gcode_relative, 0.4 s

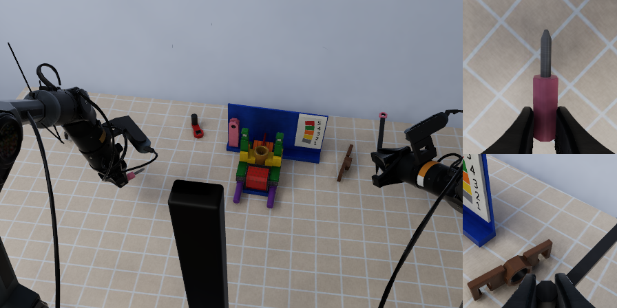R 461 -268 87, 73 49 -47, 60 -79 10, 13. L 340 263 62, 12 -18 -98, -72 -69 4, 13. Camera -191 -49 766, 67 10 -74, 15 -99 0

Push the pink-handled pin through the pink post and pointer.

T1 G91 G1 X12.3 Y55.3 Z46.8 A-29.3 B-13.3 C24.2 S0.0
T2 G91 G1 X38.8 Y-93.5 Z34.3 A-17.3 B9.1 C17.6 S0.0
